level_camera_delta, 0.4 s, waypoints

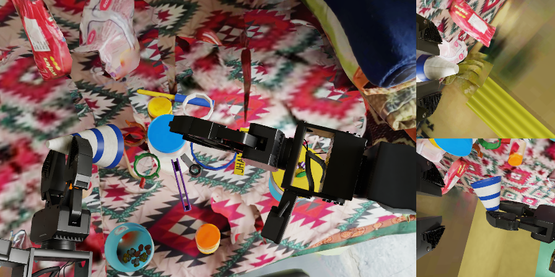R -43 556 225, -93 21 31, -26 -95 -14, 29. L -238 602 211, -7 8 99, 76 -64 10, 37. Camera 865, 0 94 35, 100 0 0

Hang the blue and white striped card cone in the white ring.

R500500500500500500499 L522504503514508470463
